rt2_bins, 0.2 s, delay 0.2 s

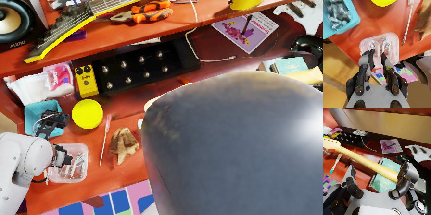R 353 -448 199, 89 36 -28, 38 -93 -1, 121. L 353 285 71, 18 -9 -98, -49 -87 -1, 17. Camera 71 73 931, 37 -12 -92, -30 -96 0

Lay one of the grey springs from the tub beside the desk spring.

0 128 128 128 128 128 128 0 128 128 119 128 128 128 222
